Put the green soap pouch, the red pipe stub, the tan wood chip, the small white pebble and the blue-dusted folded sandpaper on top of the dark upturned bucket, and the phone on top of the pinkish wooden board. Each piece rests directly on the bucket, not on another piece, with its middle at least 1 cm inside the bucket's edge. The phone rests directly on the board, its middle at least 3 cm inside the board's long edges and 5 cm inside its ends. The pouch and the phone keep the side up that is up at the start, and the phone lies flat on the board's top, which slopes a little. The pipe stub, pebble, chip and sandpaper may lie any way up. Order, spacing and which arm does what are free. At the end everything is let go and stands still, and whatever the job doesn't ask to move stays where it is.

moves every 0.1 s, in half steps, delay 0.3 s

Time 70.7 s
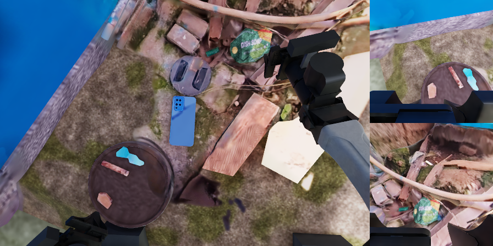C595 R549662303480550584598506519072 L425634186454576547573502568049

R482592530494502500500 L531452614500564503500
R483586526494502500500 L539446632503572503500
R485582519493500499500 L543442642503578503500
R486564506493500499500 L546438651506582503504
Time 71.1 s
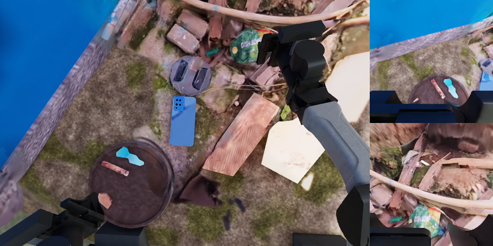C595 R547671313484548586599507515072 L428626204464572559585498553049

R489546497 L547436655507586501500
R490534490 L549436654507586501500
R490532490 L550436652510584501500
R490534487 L547442630511574500500
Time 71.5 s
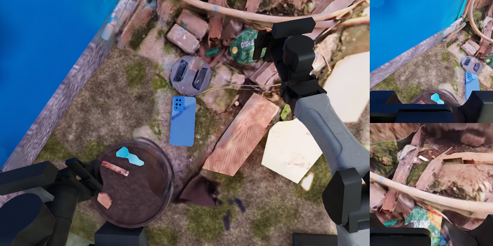C595 R546679318484549586599507514072 L431620228486572567598499522051

R489536489 L541450607511564500500
R490534490 L529462565508544500500
R493528490 L522470535508528500500
R497514494 L514478514507516498500
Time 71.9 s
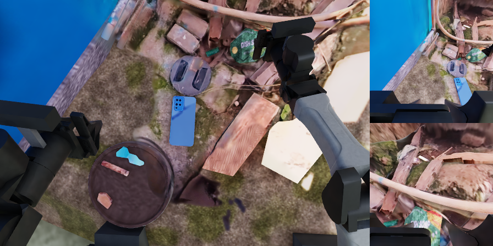C595 R546679318484549586599506514072 L436614253510571569599499486052

L509480511504510499500
L506480511504506499500
L504480513504504499500
L503484511
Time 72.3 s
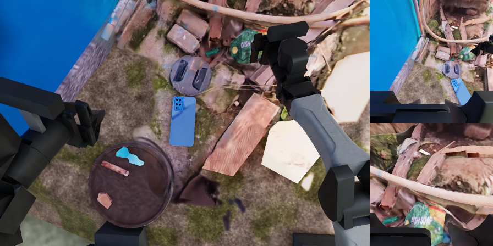C595 R545683317484551584599506515072 L438612258520570568596499473052

L501494504
hold
hold
hold
